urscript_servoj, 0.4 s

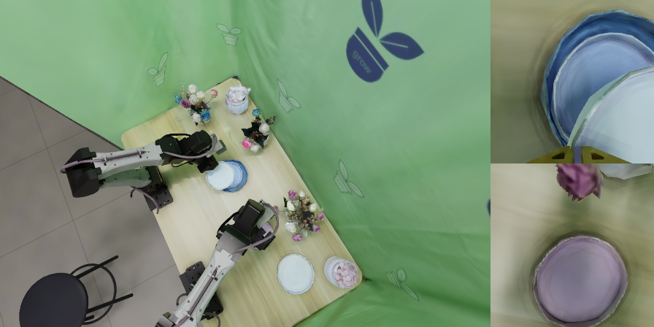R joints 29 82 65 -55 14 7, 291 -114 143, 39 -6 -92, 30 -94 19, 93. L joints -4 65 35 -31 14 -14, 259 177 78, 45 -26 -85, 6 -95 32, 2. Camera 251 -92 1035, 11 21 -97, 88 -47 0
servoj([0.5039, 1.4324, 1.1418, -0.9586, 0.2489, 0.1255]) # right
rq_move(2) # right
servoj([-0.0633, 1.1314, 0.6047, -0.5488, 0.2423, -0.2526]) # left
rq_move(250) # left

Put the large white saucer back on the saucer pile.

servoj([0.3741, 1.5961, 1.4524, -1.0840, 0.1770, 0.1934]) # right
rq_move(0) # right
servoj([-0.0623, 1.2007, 0.5997, -0.4621, 0.2429, -0.2638]) # left
rq_move(255) # left
